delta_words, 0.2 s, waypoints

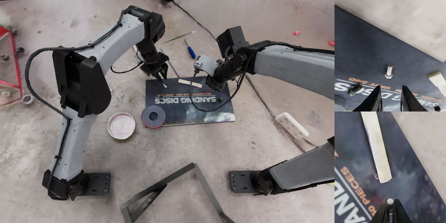R 171 506 321, -21 94 28, 46 -16 87, 7. L -19 516 342, 33 92 -21, 74 -11 66, 21. Camera 567, 1 94 35, 100 -1 0

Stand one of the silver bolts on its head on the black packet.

R left 22 up 41 away 10 tipaway 11 cw 4 tipleft 15 close 7 L right 2 up 4 near 7 tipnear 3 ccw 3 tipright 1 close 1
